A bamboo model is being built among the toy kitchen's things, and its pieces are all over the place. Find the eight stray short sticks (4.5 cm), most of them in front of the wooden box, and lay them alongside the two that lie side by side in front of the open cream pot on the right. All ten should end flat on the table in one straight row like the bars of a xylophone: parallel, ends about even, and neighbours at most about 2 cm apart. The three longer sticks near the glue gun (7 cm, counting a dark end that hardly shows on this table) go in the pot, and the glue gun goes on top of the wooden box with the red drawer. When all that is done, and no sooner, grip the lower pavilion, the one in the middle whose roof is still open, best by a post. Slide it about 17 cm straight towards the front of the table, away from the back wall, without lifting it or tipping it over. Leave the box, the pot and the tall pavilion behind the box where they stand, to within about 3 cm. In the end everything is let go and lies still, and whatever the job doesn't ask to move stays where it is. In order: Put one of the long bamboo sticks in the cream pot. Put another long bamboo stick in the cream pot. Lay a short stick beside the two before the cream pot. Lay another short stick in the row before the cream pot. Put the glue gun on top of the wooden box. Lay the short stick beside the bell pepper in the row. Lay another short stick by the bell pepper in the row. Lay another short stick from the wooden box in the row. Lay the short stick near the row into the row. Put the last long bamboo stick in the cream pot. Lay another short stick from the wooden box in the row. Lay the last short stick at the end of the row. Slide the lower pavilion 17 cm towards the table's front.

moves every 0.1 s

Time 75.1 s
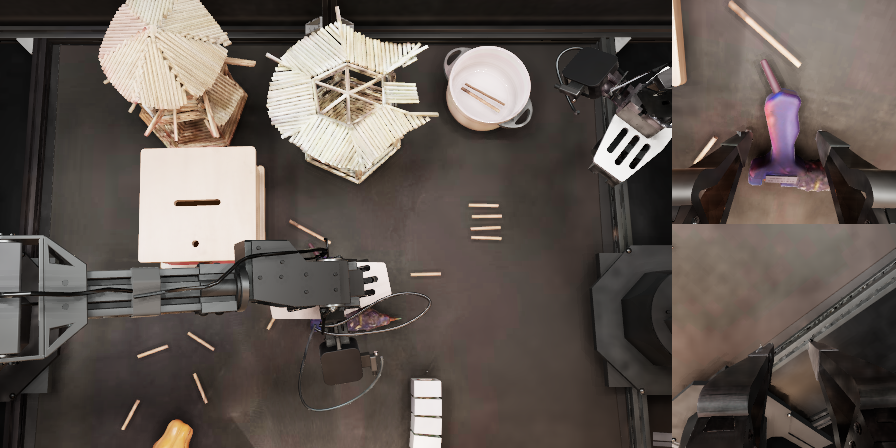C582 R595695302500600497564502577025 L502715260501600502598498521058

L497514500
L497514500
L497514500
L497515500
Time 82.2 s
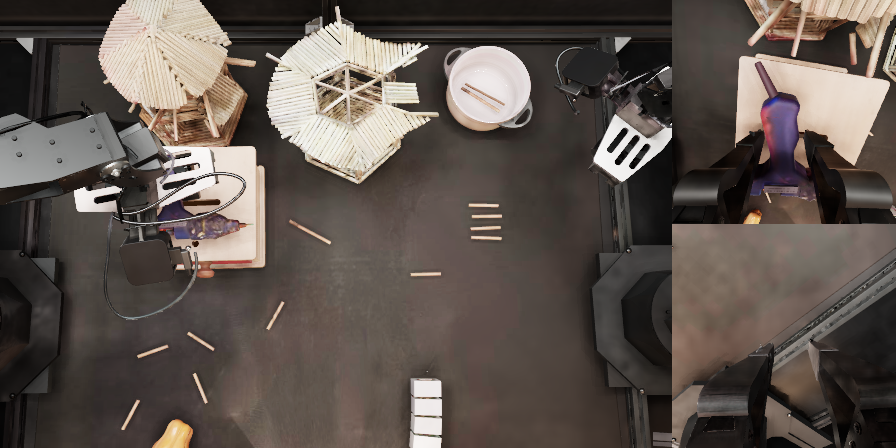C582 R595695302500600498564502577025 L454685288503600503598496520036

L495517499498500504490
L495515499498499504490
L495514499498499505490
L495514499498499505490
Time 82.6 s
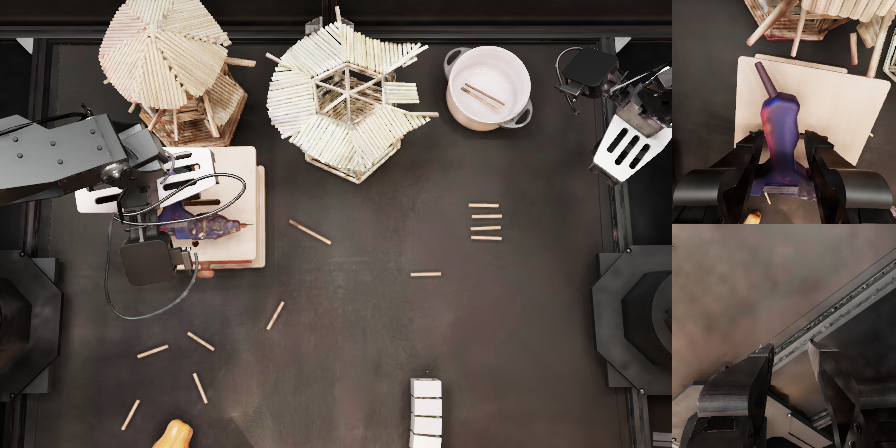C582 R595695302500600498564502577025 L454686288503600503598496520036

L495514499498500505490
L496511499498500503490
L497507500
L498503501
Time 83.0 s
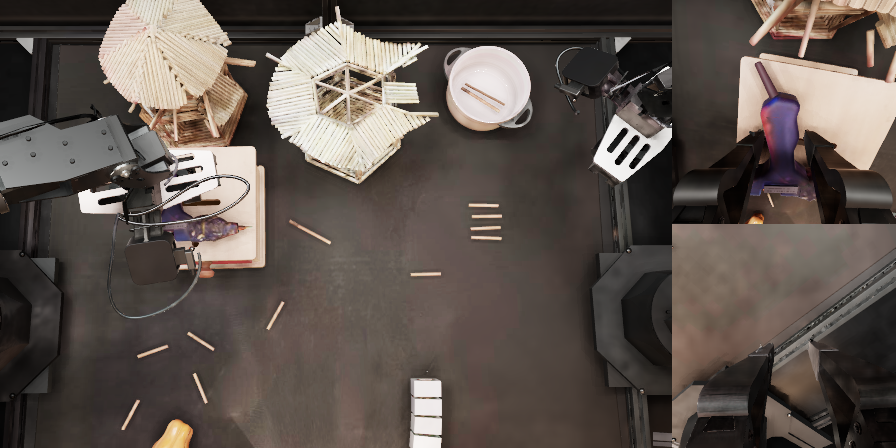C582 R595695302500600498564502577025 L453689287500600502598500521036

hold
hold
hold
L500501500500500500518
L500500500500500500518
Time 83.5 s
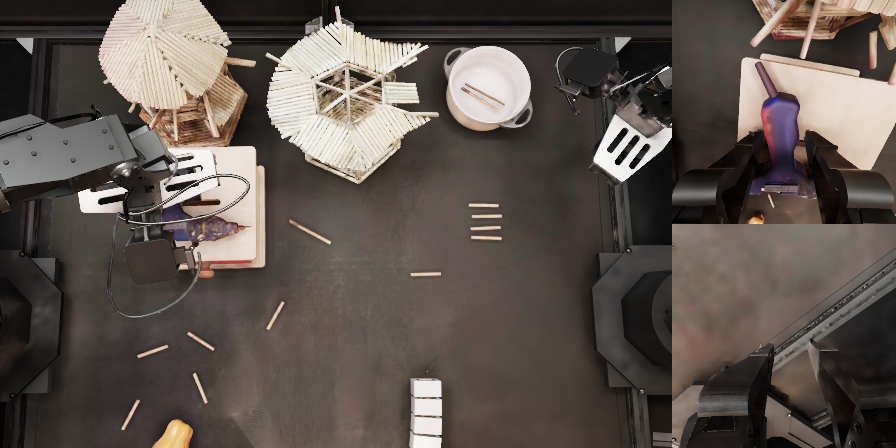C582 R595695302500600498564502577025 L452689288499600502598500521044

L500500500500500500515
hold
hold
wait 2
L500490500
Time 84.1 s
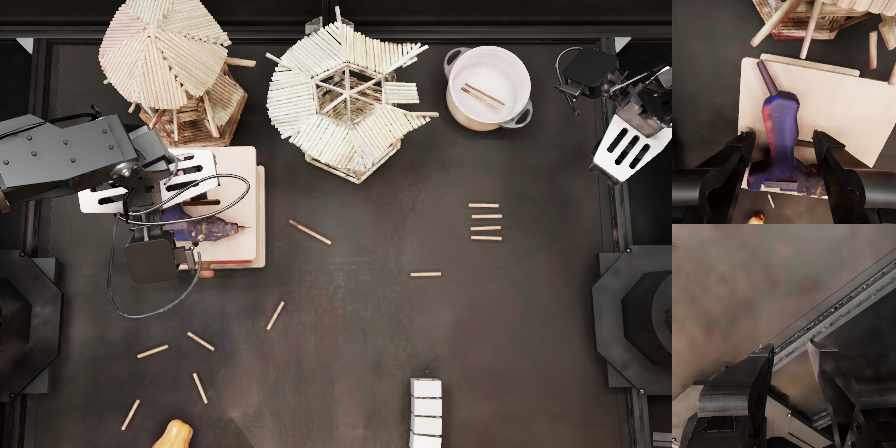C582 R595695302500600498564502577025 L452689287499600501598501521052

L500480500
L500466496
L501456492
L499471478501501498467
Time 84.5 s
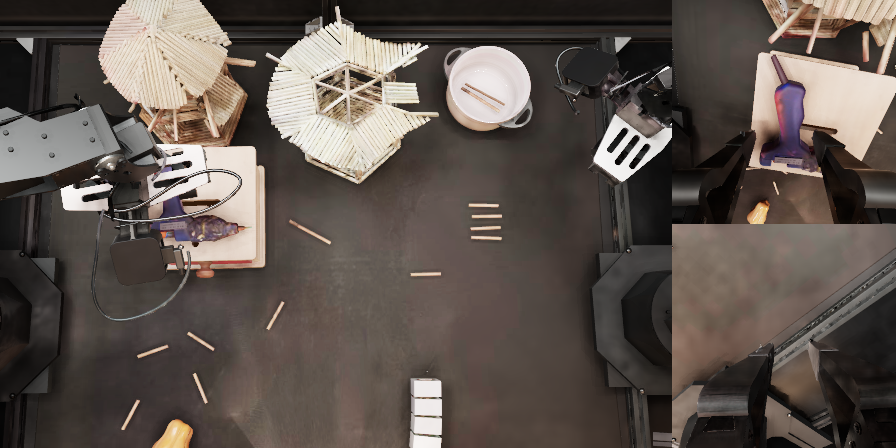C582 R595695302500600498564502577025 L450680286498600501598502521046

L497489467500503498467
L495502460499504498479
L496504471
L495506472499503499500
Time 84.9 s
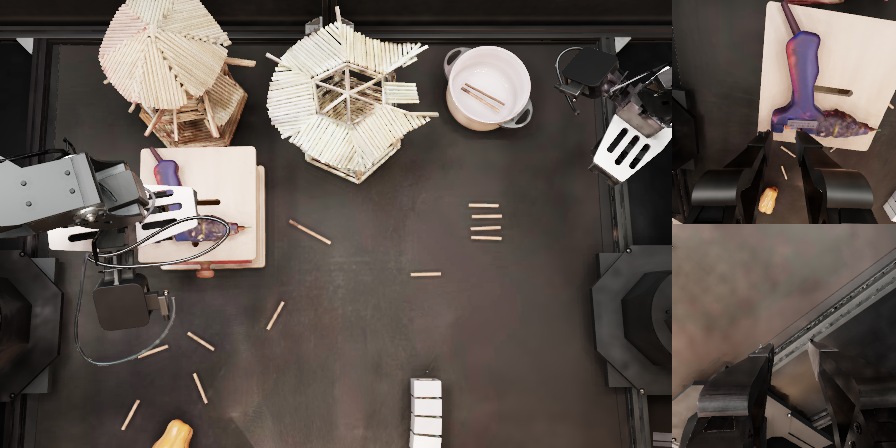C582 R595695302500600498564502577025 L449680275499600500598501517020

L493510468498504499500
L492513461497506499500
L495508471498505499500
L494509472498505499500
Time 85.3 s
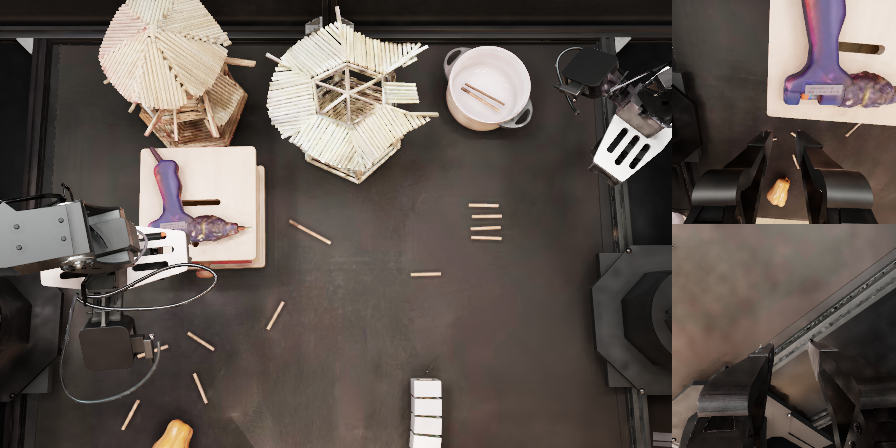C582 R595695302500600498564502577025 L447684264499600497599501511020

L493511468496507499500
L492514461495509499500
L495509472497506499500
L494510472497507500500
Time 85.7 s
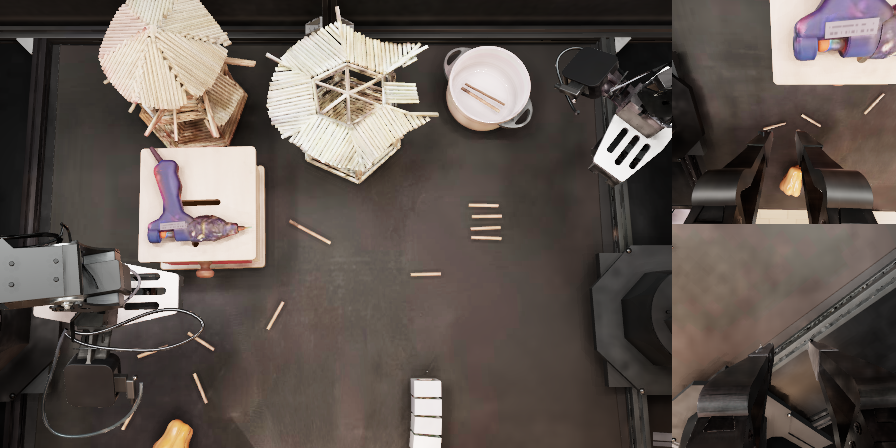C582 R595695302500600498564502577025 L444688254500600493600500503020

L493513468496508500500
L492516461494510500500
L494511472496508500500
L494512473496508500500
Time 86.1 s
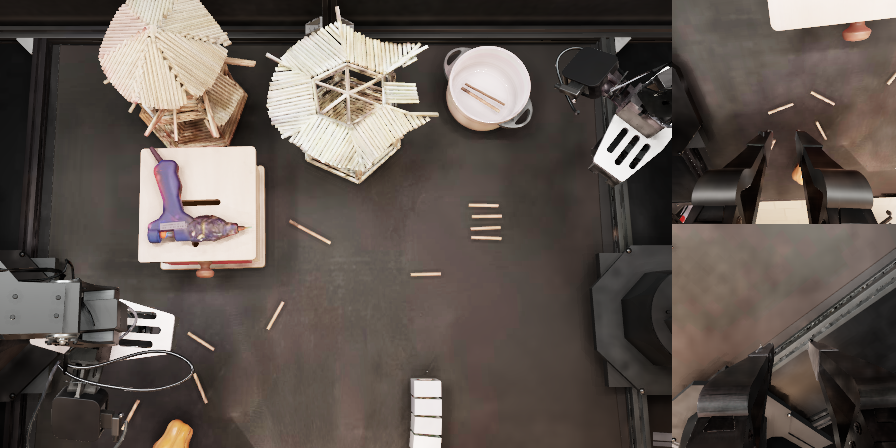C582 R595695302500600498564502577025 L442693243499599488600501493020

L493516470495510500500
L492517468494511501500
L492519469493513502500
L492521470493515502500
